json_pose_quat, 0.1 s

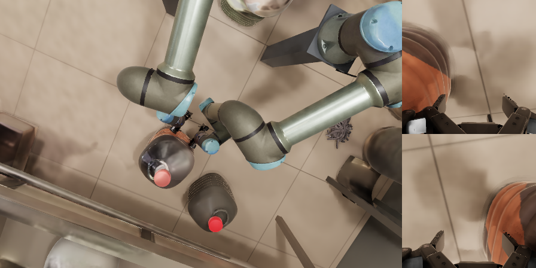R -592 -81 124, -12 20 -97, -97 19 16, 88. L -558 -2 151, -17 -39 -91, 96 -27 -7, 87. Camera -314 85 1531, -18 -14 -97, 43 -90 5
{"right": {"position": [-0.592, -0.081, 0.124], "rotation": [0.015, -0.626, 0.771, 0.115], "gripper": 0.088}, "left": {"position": [-0.558, -0.002, 0.151], "rotation": [0.105, 0.772, 0.597, -0.190], "gripper": 0.087}}

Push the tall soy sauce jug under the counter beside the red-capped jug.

{"right": {"position": [-0.592, -0.081, 0.123], "rotation": [0.016, -0.626, 0.771, 0.114]}, "left": {"position": [-0.556, -0.002, 0.150], "rotation": [0.106, 0.773, 0.597, -0.188]}}
